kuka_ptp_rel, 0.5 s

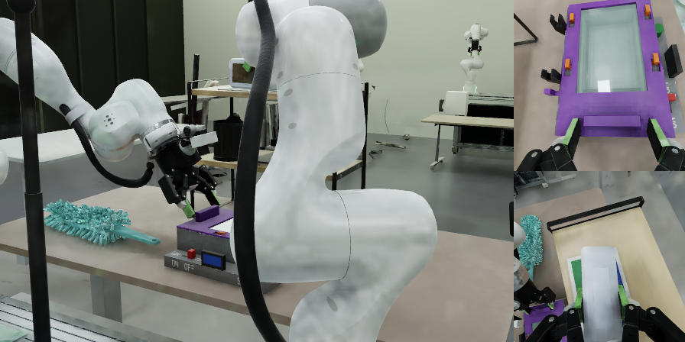R joints 40 24 -16 -61 33 105 -51, 615 50 402, 13 54 -83, 98 -22 0, 46. L joints -115 -42 83 -149 19 161 53, 366 36 91, -4 -62 -78, -100 7 0, 86. Camera -639 -652 458, 85 47 -22, 49 -87 0

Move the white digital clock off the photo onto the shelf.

R: PTP_REL {A1 -1.12, A2 1.40, A3 -0.92, A4 6.42, A5 -0.05, A6 -4.26, A7 3.32}
R: GRIP(6.1)
L: PTP_REL {A1 5.26, A2 -1.72, A3 -5.17, A4 0.04, A5 0.15, A6 -4.13, A7 -0.74}
L: GRIP(86.5)
